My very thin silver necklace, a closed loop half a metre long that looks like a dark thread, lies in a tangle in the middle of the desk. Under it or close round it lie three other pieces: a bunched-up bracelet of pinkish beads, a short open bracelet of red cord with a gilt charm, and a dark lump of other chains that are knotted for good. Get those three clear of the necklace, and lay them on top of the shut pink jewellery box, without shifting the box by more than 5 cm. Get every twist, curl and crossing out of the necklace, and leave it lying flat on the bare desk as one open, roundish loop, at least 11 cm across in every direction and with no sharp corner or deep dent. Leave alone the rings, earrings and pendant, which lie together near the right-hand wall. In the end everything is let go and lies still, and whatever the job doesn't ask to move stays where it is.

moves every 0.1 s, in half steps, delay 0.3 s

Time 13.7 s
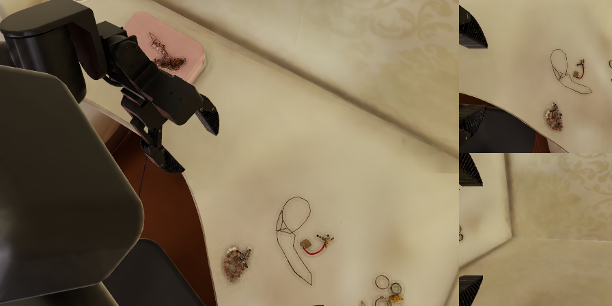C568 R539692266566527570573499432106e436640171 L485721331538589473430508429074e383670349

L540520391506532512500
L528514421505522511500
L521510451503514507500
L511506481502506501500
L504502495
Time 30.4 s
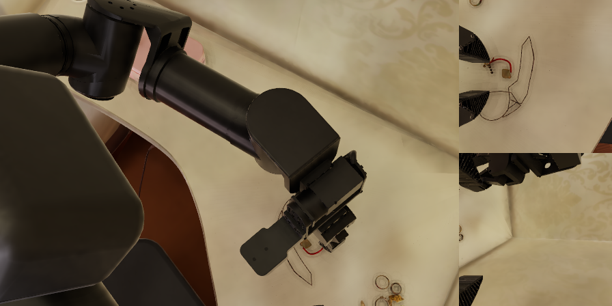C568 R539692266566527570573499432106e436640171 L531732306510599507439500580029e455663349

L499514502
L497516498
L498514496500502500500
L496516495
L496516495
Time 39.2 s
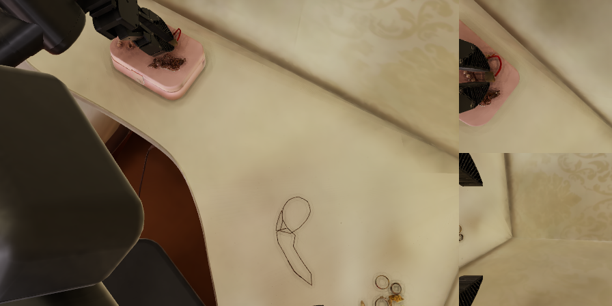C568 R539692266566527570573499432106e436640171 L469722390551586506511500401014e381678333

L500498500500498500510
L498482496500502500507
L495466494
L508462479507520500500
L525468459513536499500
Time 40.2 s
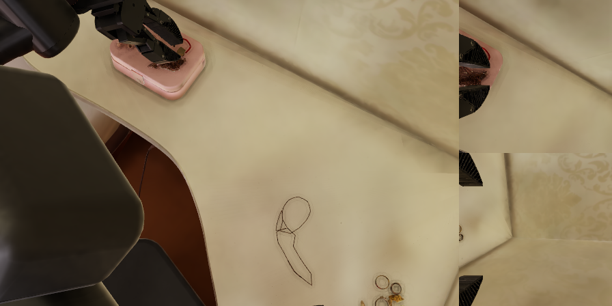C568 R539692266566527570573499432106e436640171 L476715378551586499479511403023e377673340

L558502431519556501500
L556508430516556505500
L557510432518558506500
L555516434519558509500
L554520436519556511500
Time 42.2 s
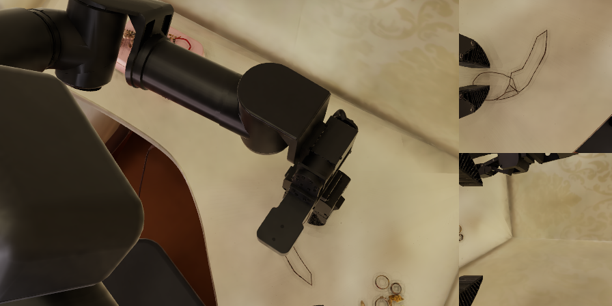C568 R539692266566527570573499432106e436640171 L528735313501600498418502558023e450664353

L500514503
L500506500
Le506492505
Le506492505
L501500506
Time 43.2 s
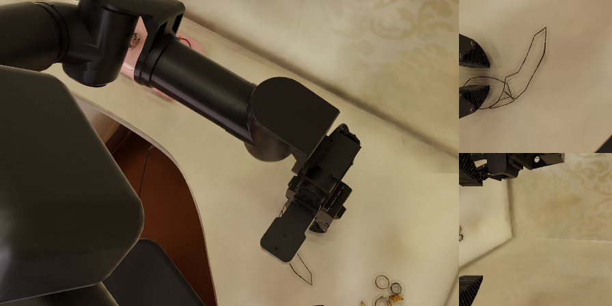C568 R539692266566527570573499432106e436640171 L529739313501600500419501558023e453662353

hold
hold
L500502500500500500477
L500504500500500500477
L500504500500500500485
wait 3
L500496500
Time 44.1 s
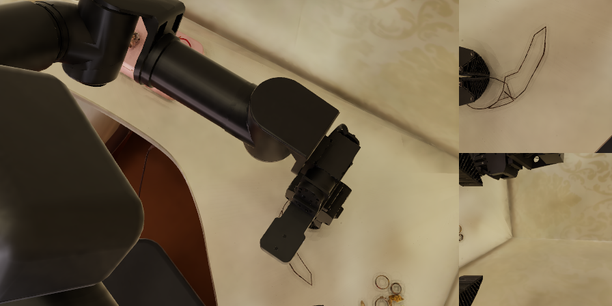C568 R539692266566527570573499432106e436640171 L529739313501600500419501558000e453662354

L500492500
L496482509502488501500
L493476520502478501500e491490519
L489480522500470500500e484492523
L486482529500466500500
L482488531500462500500
L481494533498458499500
L478498534497456500500
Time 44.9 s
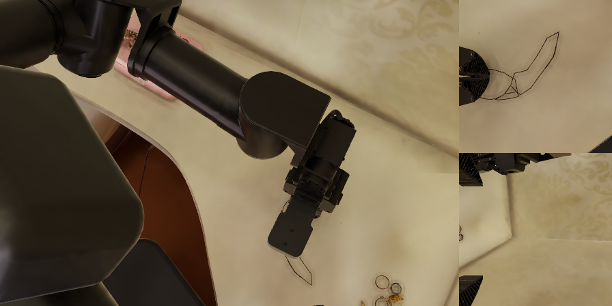C568 R539692266566527570573499432106e436640171 L527735318500600501408500540000e450662356

L477500538499452502500e478502514
L479500539500450500500e482500511
L478498541501450498500
L475500541500448500500
L475500541499448502500
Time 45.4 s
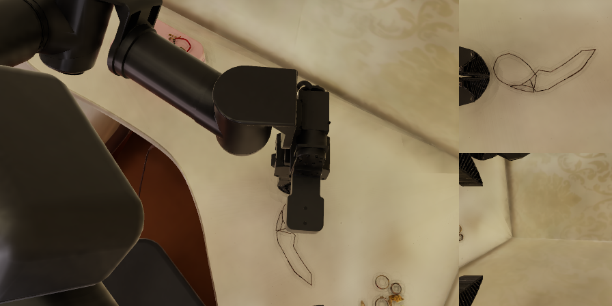C568 R539692266566527570573499432106e436640171 L522734328500600500400500498000e444664359

L478500541500448500500e493496507
L479500539498450499500e497492510
L480498538500454500500
L483498537500456500500
L484500533500460500500
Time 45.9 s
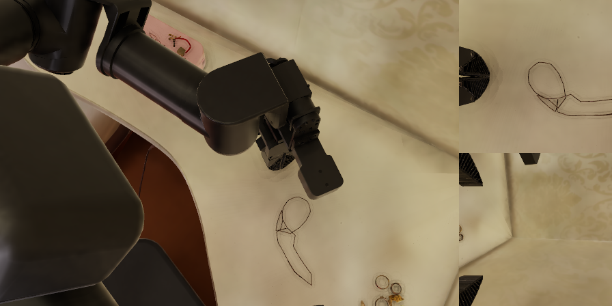C568 R539692266566527570573499432106e436640171 L516734339500600500412500452000e440665360

L484500528500464500500
L498500530500468500500
L512500531500472500500
L529506528498484499500e525490496
L541510522e529490491
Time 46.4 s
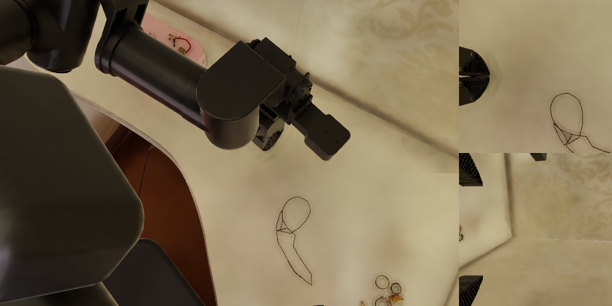C568 R539692266566527570573499432106e436640171 L512734348500600501434500425000e441665360

L545508523
L545510520
L537512517
L532512514
L517506507
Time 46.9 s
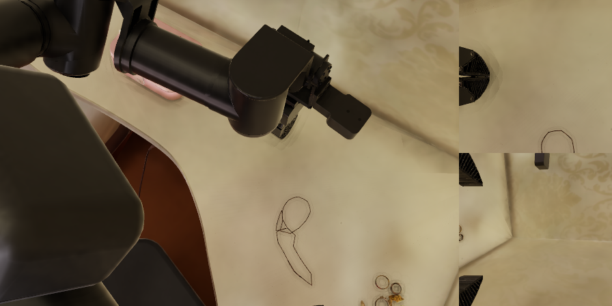C568 R539692266566527570573499432106e436640171 L521737354500600500439500421000e446664357

L506500502
L503498500
hold
L503498500500502500517
L503496500500502500517
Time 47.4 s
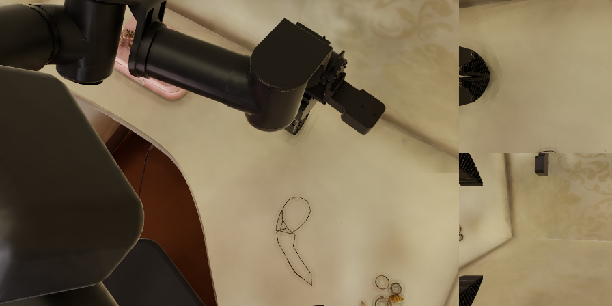C568 R539692266566527570573499432106e436640171 L525739356500600500440500420000e450663355

L501490496500502500514
L500484493500506500506
L502484480500524500500
L503488465500540500500
L504494451502552501500
L502498447502556501500
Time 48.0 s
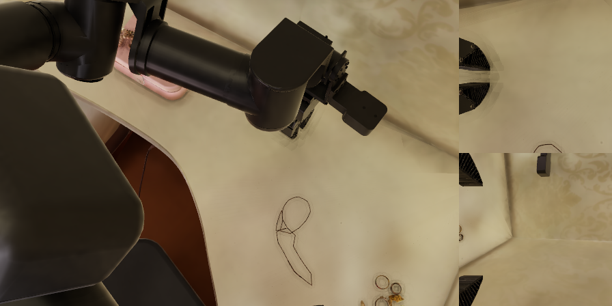C568 R539692266566527570573499432106e436640171 L526736354500600500433500425016e449662356

L503500445500558500500
L502500447500558500500e501480518
L502498447500556500500e507476517
L505498449503556500500
L503500448503558500500
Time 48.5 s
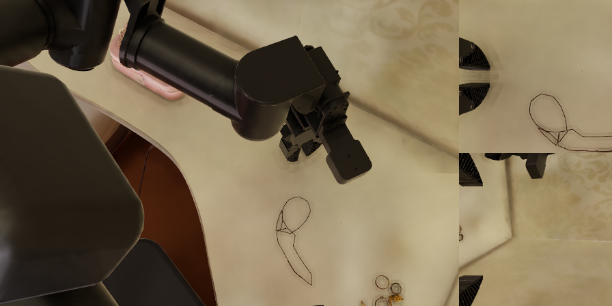C568 R539692266566527570573499432106e436640171 L527735339500600499406499467017e448660359

L503500445500558500500
L504498446500556500500
L506500448500556500500
L504500446500558500500
L505500449503556500500
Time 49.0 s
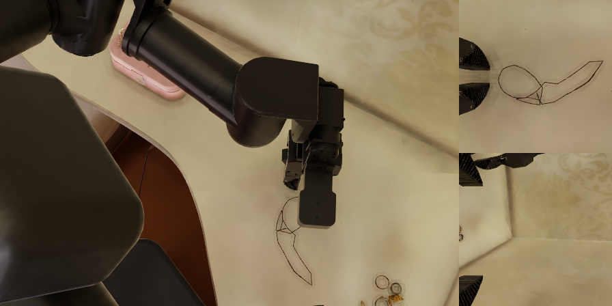C568 R539692266566527570573499432106e436640171 L528735325500600500402500518017e452656361

L505508462503542500500
L503516475502530501500
L499520492502514501500
L498520499
L499518502
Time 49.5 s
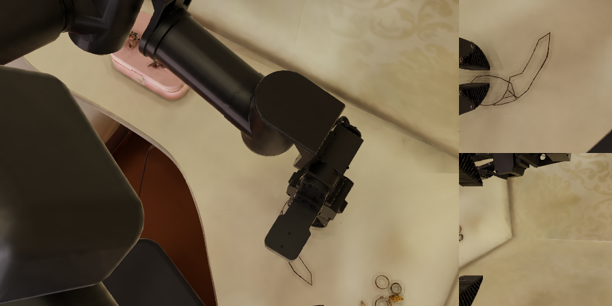C568 R539692266566527570573499432106e436640171 L529737313500600500418500558017e457653358

L497512500
L498506499
L498504499
hold
hold
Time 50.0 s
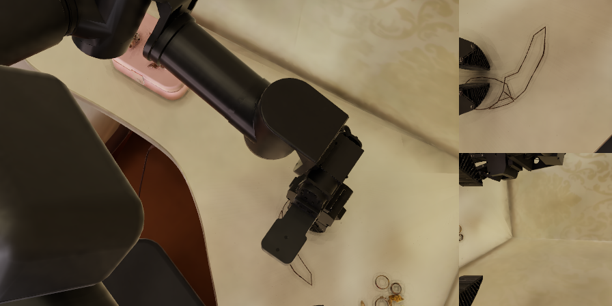C568 R539692266566527570573499432106e436640171 L529739313500600500419500558017e459653357

hold
hold
hold
hold
L500502500
L500504500
L500500500
hold
L500498500
L500496500
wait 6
L502500501500500500483
L500502500500500500483
L500502500500500500490
hold
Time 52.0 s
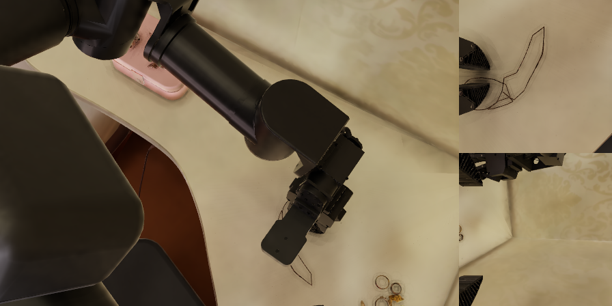C568 R539692266566527570573499432106e436640171 L529739313500600500419499559011e459653357

hold
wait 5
L496488509500490500500
L490474517498478499500
L486474527498470499500
L484482528500466500500
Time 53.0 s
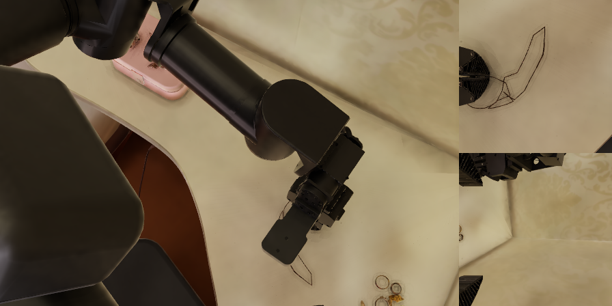C568 R539692266566527570573499432106e436640171 L529739313500600501418499557000e457653358

L482490531500460500500
L481492533498458499500
L477496538500454500500
L477498538500450500500
L476500540497450500500
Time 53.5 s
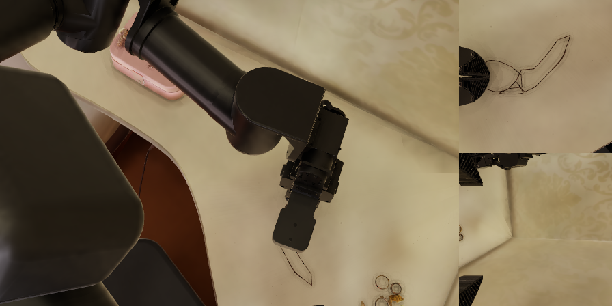C568 R539692266566527570573499432106e436640171 L525735322500600500404500527000e451656361

L475500541497448500500
L475500544500446500500
L475500541500448500500
L475500541499450502500
L478500541499450502500
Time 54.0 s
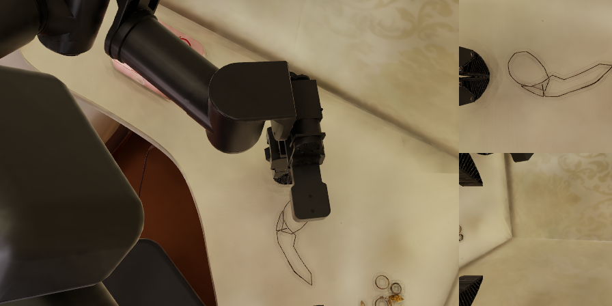C568 R539692266566527570573499432106e436640171 L519734333501600501402501480000e444659363

L479500539500452500500
L480500538500454500500e493500503
L481500533498460499500e495498504
L485498534500464500500
L497498535500468500500
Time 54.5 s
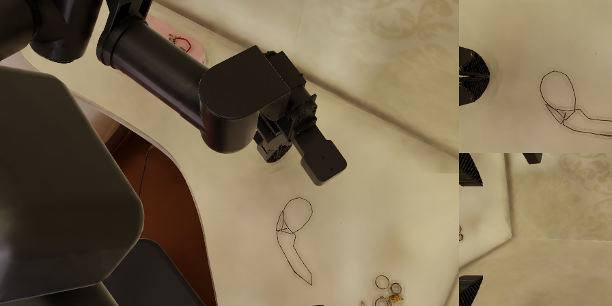C568 R539692266566527570573499432106e436640171 L514735343500600500420500439000e441662362

L510500534500472500500
L527504527498484499500
L538510523
L540512519
L540512519
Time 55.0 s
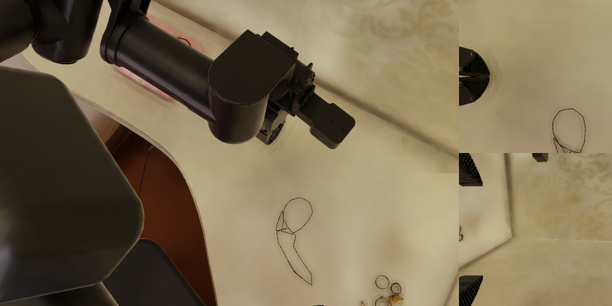C568 R539692266566527570573499432106e436640171 L515735351500600501438501422000e443662361

L536512519
L531510518
L517506510
L508500503
hold
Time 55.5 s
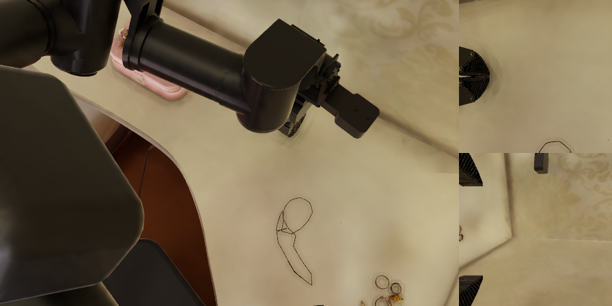C568 R539692266566527570573499432106e436640171 L524739356500600500438500422000e448662357

hold
hold
L500496500500500500515
L500496500500500500515
L500490497500502500513
L498484496500504500505
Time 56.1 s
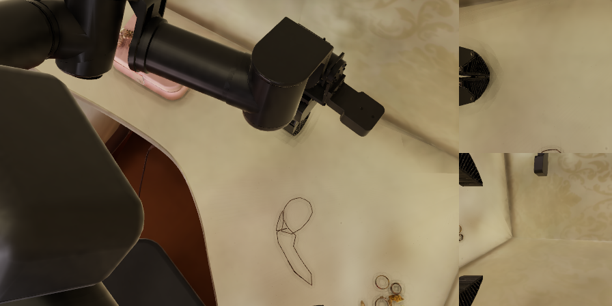C568 R539692266566527570573499432106e436640171 L525739356500600500438500421002e450662356

L502484480502522501500
L504488464502540501500
L504494451500552500500
L503498448500556500500
L501500444500556500500
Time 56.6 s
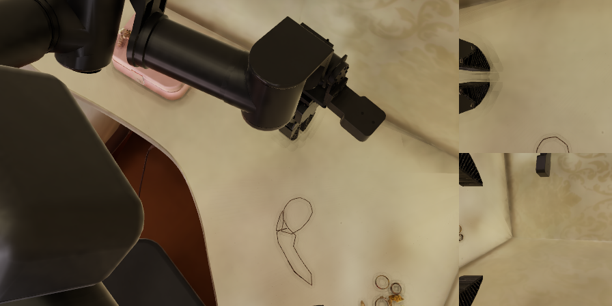C568 R539692266566527570573499432106e436640171 L526736351500600500427500432014e449660358

L503500445502556501500
L503500445502556501500
L504500444500556500500
L504500444500558500500
L504500446500558500500
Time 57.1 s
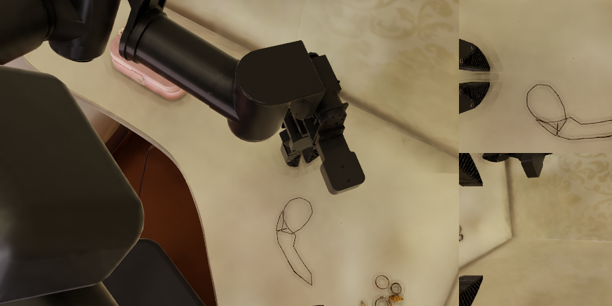C568 R539692266566527570573499432106e436640171 L527736337500600500403500477014e449658361

L506498445500556500500
L504500446502554501500
L504500446502556501500
L506500448502556501500
L505506462501542498500
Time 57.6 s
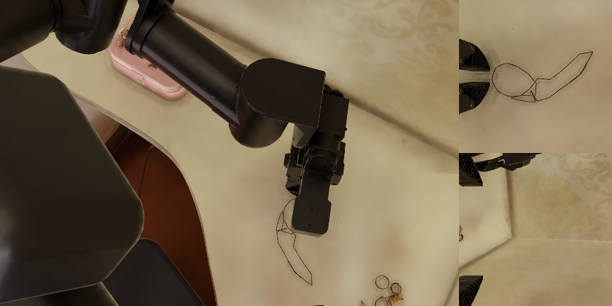C568 R539692266566527570573499432106e436640171 L528735322500600500404500529014e453655361

L504514474501530498500
L500522490502516501500
L500522497
L499516502
L496510499
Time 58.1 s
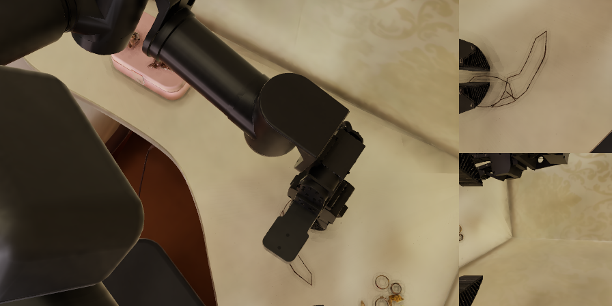C568 R539692266566527570573499432106e436640171 L529738312500600500420500559014e459652358

L498506499
L497504500
hold
hold
hold
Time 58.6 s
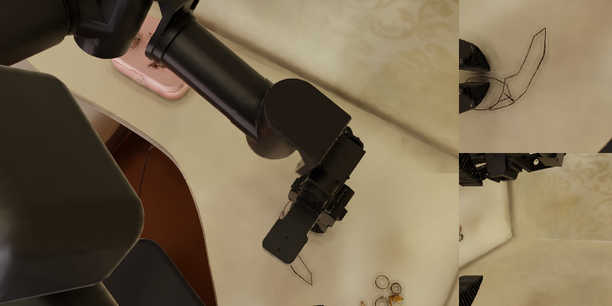C568 R539692266566527570573499432106e436640171 L530740313500600500419500559014e459652357

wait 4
L498502499500500500486
L498504499500500500486
L498504499500498500492
hold
L499496502
L500488503
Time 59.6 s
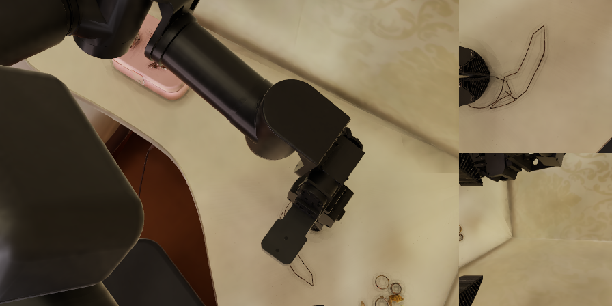C568 R539692266566527570573499432106e436640171 L529740313500600500419500559001e459653357

L497482508
L502476511
L505482511
L508488503
L507494500
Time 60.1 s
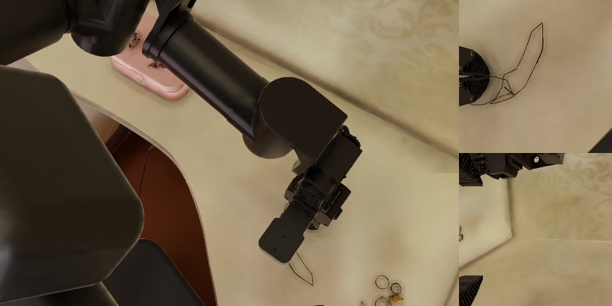C568 R539692266566527570573499432106e436640171 L528738314499600500419499559001e458652358

L507494500
L507494500
L507492500
L504494501
L503496500
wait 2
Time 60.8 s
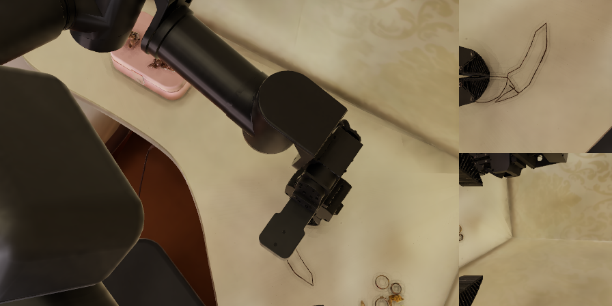C568 R539692266566527570573499432106e436640171 L528737314500600500419500559001e458652359

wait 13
L501502513500490500500
L501502523500480500500
L498504533500470500500
L497504535499466502500
L498504540499462502500
L500504544500458500500
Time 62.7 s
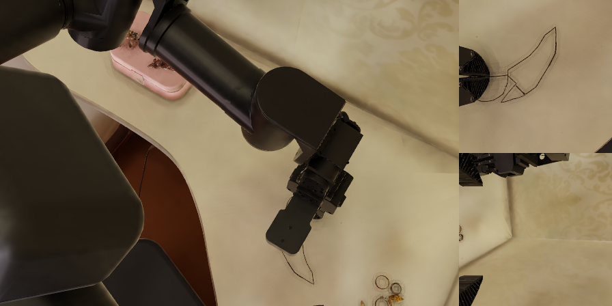C568 R539692266566527570573499432106e436640171 L529737319500600501412500548001e456652360

L498504548500454500500
L498504550500452500500
L498504553500450500500
L498504553500450500500
L500504554499450502500
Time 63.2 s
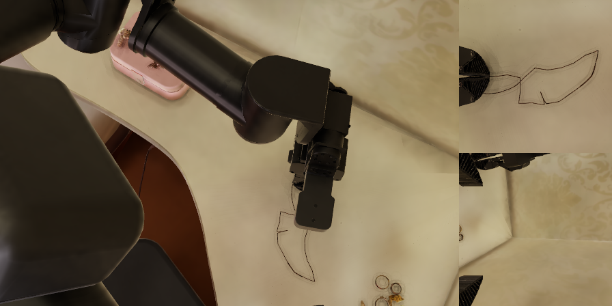C568 R539692266566527570573499432106e436640171 L530737330500600501400500510001e452655361

L500504554499450502500
L501502550500452500500
L500502544500456500500
L499504542500460500500
L501506540500464500500
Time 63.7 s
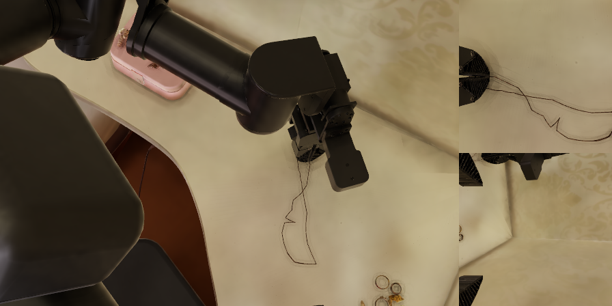C568 R539692266566527570573499432106e436640171 L530737344500600500406500465001e451658360

L499508532500470500500
L500510527500472500500
L499508514500484500500
L498504503
hold
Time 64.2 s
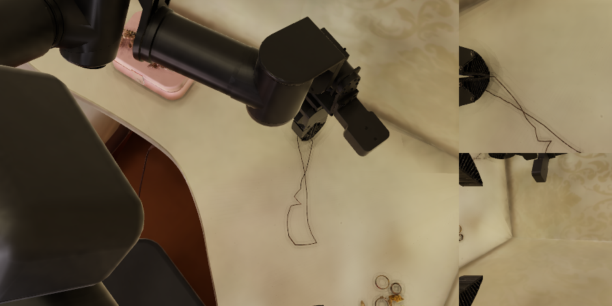C568 R539692266566527570573499432106e436640171 L530738354500600501422500438001e452659358

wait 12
L500500500500500500516
L500500500500500500516
L499492494500502500513
L500486490500504500505
L502486452498518499500
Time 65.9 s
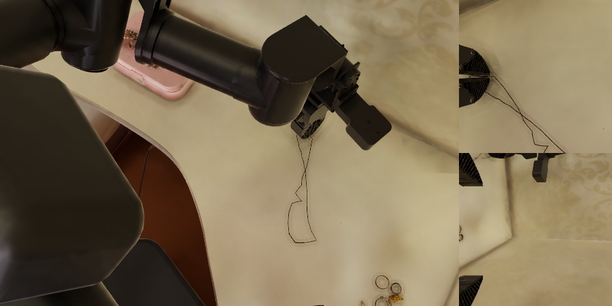C568 R539692266566527570573499432106e436640171 L530738354500600501423500436011e452659357

L503488418498530499500
L500494388499538502500
L501496380500542500500
L501498377500544500500
L498498380500542500500
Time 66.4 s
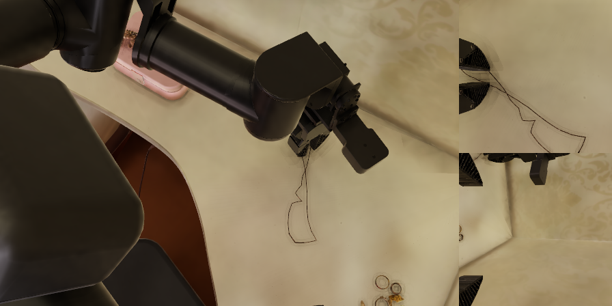C568 R539692266566527570573499432106e436640171 L530736340500600500413500450015e453659356

L499504406500532500500
L501512431500524500500
L501518468500512500500
L498522489
L500516500
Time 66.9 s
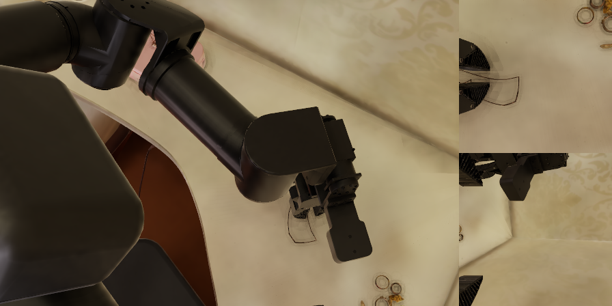C568 R539692266566527570573499432106e436640171 L530737314500600500402500480015e458661350

L500508497e504496501
L500504497
L497504498
L497504498
L497504498
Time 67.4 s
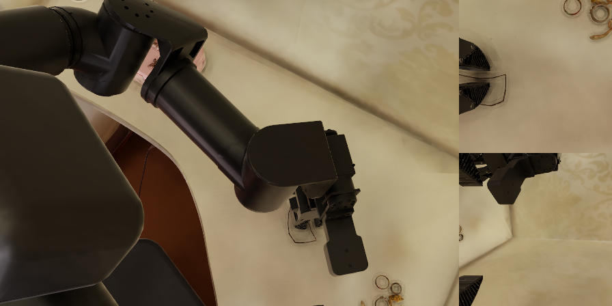C568 R539692266566527570573499432106e436640171 L530740313500600500402500481015e459661348

L497504498
L497504498
L497504498
L497504498
L497504498500500500484
L497506498500500500484
L496506499499500502491
L497504500
L497498500
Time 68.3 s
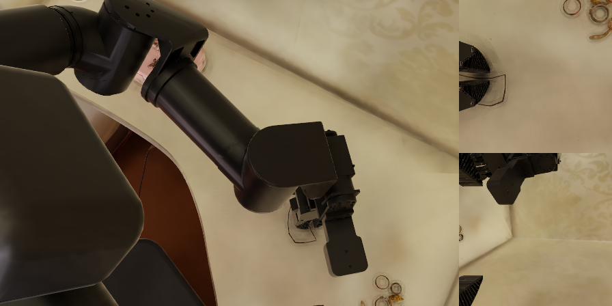C568 R539692266566527570573499432106e436640171 L530740312501600500402501481000e459661348

L497492500
L486482509502498501500
L480476518503496500500
L474478526501494498500
L468482526500494500500
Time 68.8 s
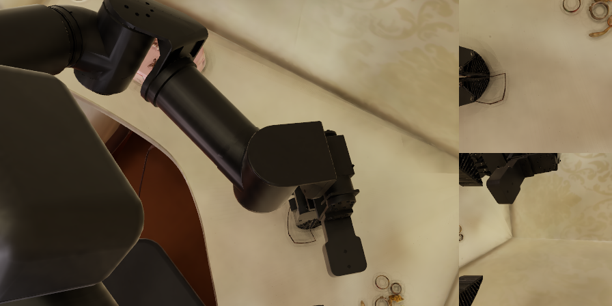C568 R539692266566527570573499432106e436640171 L528739313499600500402499481000e458661350

L462488532500492500500
L461490533498490499500
L453496538498490499500
L450496538500490500500
L447496538500490500500e457492535
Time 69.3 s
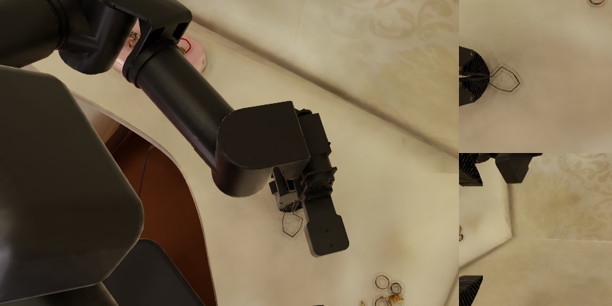C568 R539692266566527570573499432106e436640171 L519735321499600500403499474000e451660358

L447498538500490500500
L448498541500488500500
L448498541500488500500
L449496540498488499500
L451496541500490497500
